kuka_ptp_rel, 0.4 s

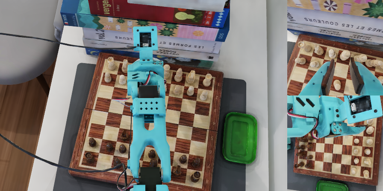R joints -7 -6 13 37 -87, 290 27 131, 73 9 -68, 14 -99 1, 15. Camera -83 12 831, 39 3 -92, 12 -99 2

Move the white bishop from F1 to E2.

PTP_REL {A1 -0.21, A2 1.07, A3 -0.93, A4 1.36, A5 -0.20}
GRIP(13.2)
